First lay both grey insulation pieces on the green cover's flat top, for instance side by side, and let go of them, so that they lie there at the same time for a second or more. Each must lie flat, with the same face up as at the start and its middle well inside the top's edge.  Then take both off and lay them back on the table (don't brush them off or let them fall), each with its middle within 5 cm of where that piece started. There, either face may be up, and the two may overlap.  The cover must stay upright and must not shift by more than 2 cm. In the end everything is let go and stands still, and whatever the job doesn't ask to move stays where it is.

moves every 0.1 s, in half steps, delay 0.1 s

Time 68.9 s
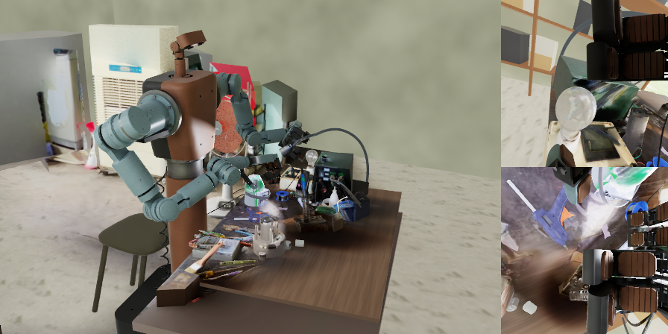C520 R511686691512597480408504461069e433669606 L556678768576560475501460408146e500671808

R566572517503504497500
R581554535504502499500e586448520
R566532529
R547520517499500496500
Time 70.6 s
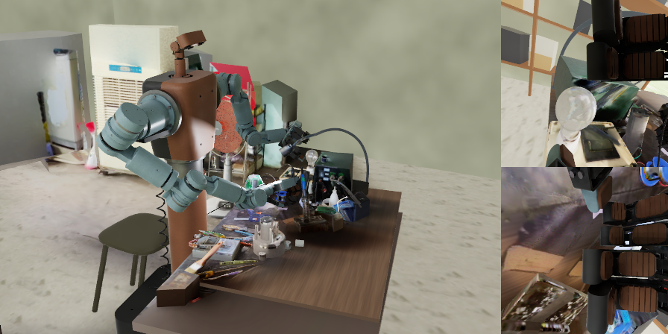C520 R535711701525596486411516457004e453653621 L556678768576560475501460408146e500671808

R500516506
R501512502
R498508494497496499500
R493504488497492497500
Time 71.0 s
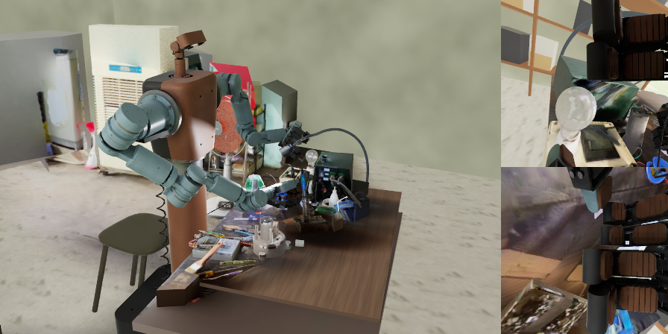C520 R535713702526596486412517456004e453651627 L556678768576560475501460408146e500671808

R493502481497490497500
R494502483495490498500
R493502481495490498500
R493500481497490497500
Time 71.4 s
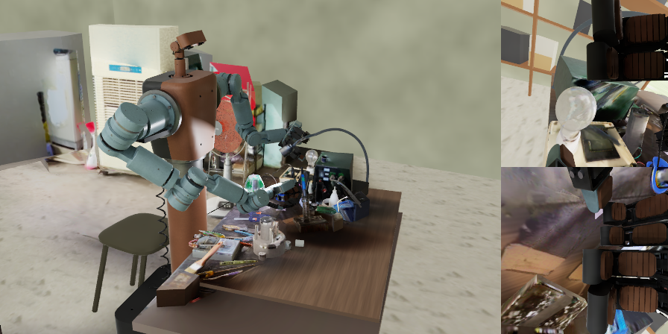C520 R533713700528595487416518448004e454651621 L556678768576560475501460408146e500671808

R495502481494492496500
R493502481495492498500
R493500481497490497500e515486476
R493502481496490495500e516484479
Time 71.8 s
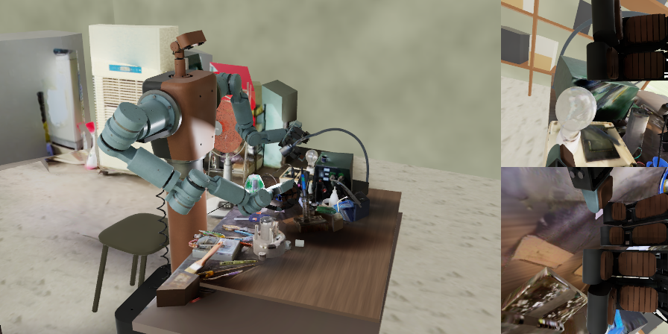C520 R531713697532594486421518442004e456650615 L556678768576560475501460408146e500671808

R493504479494490496500
R493502481495490498500
R498496488
R501488496
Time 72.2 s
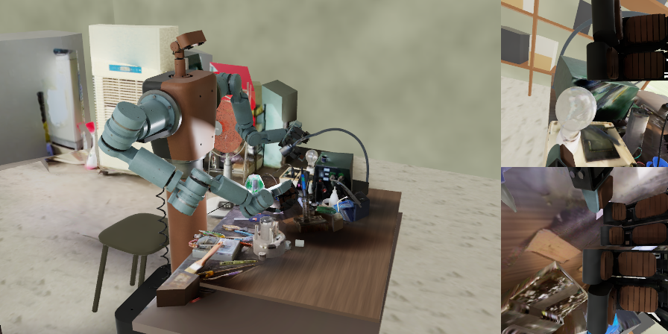C520 R530713693535593486425518436004e459648611 L556678768576560475501460408146e500671808

R500484500
R500484500
R499486498503520503517
R496488495505538509517
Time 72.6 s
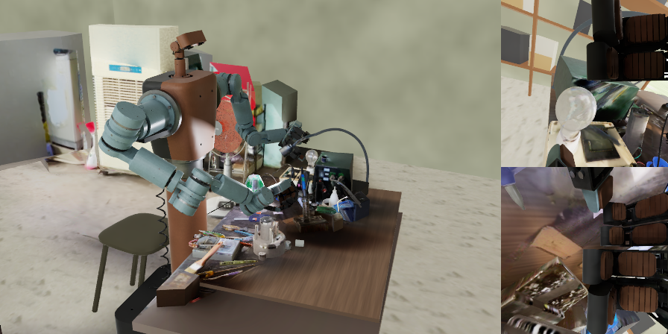C520 R530711692535592483423518438008e458648608 L556678768576560475501460408146e500671808

R489488498509540514524
R490490497510542511518
R489490500513542512524
R486492503514542514519
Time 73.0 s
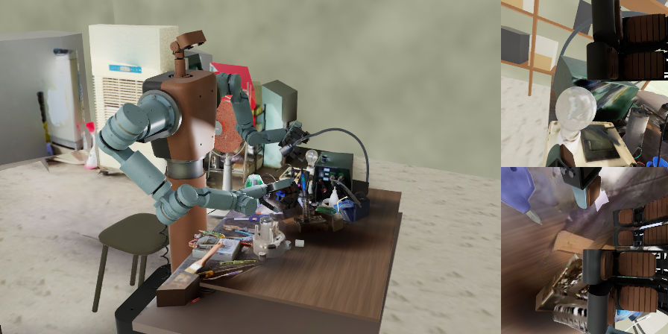C520 R530708689524594477407515466040e445661607 L556678768576560475501460408146e500671808

R486490503514542514525
R486492507516542515519
R490496508512524509507
R491500512506504504500
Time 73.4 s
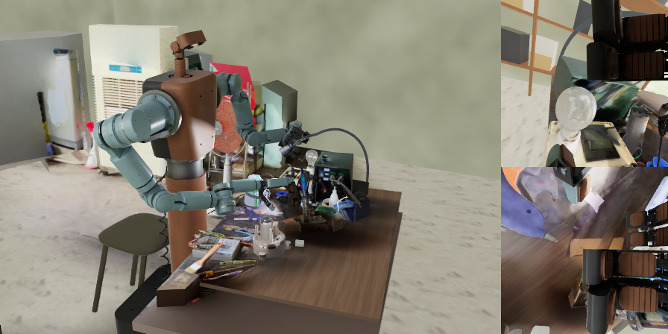C520 R529705690510597478401510495069e425671626 L556678768576560475501460408146e500671808

hold
hold
hold
hold
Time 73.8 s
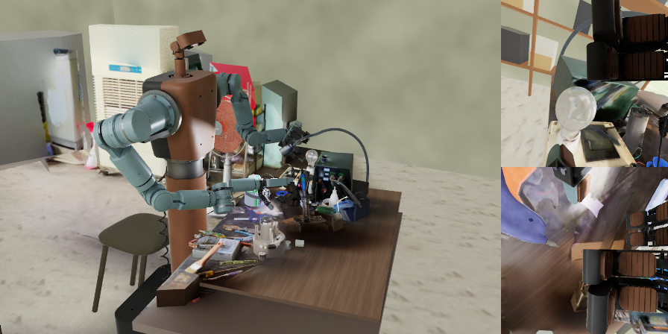C520 R528705690510597479400509497069e424671627 L556678768576560475501460408146e500671808

R501512504502488495461
R501524508507478489461
R506526498500478487472
R506522498496482489477
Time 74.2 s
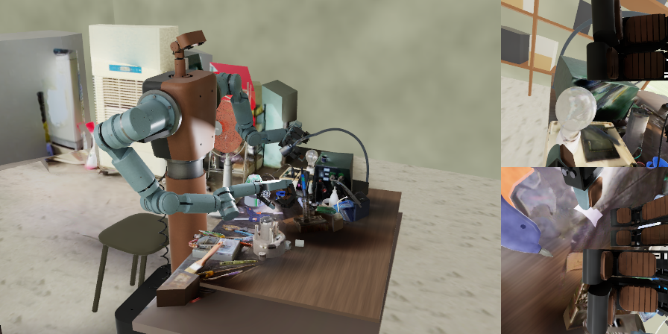C520 R528708693514598486402513487017e431670618 L556678768576560475501460408146e500671808

R503520497497492492500
R501522497
R502516499
R502510499
